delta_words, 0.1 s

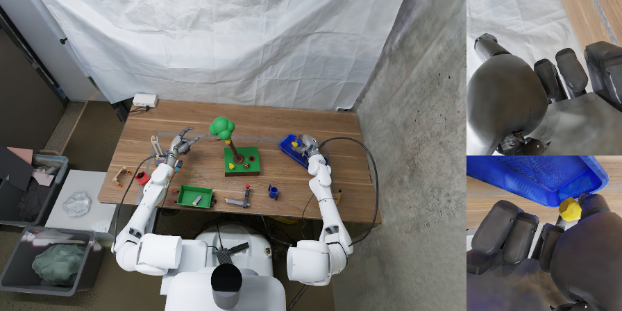R 362 1198 793, -39 85 35, -53 10 -84, 26, tips -28 -149 234, -27 -183 235, -7 -141 131, 15 -145 126, 32 -145 125. L -173 1099 778, 92 -4 38, -33 42 84, 95, tips -60 109 237, -62 219 236, -17 134 146, 1 139 144, 16 149 121. Camera 1299, 2 86 51, 100 -2 0

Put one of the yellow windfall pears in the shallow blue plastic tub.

R right 25 down 10 away 3 tipaway 1 cw 5 tipleft 2 close 8t500500500i500500500 L right 0
